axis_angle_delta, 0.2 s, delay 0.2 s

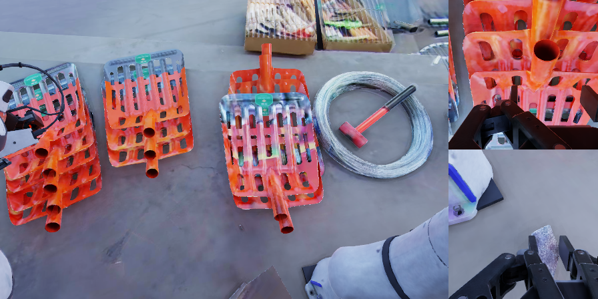R 64 -504 51, 33 63 -70, 88 -48 -2, 29. L 545 498 212, 23 6 -97, -30 95 -1, 70. Camera 65 18 940, 41 -8 -91, -19 -98 0

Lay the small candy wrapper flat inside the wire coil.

right position: 8.5 -7.2 5.7; rotation: 0.05 -0.26 0.97 5.9; gripper: 0.0
left position: 0.0 0.0 0.0; gripper: 7.0
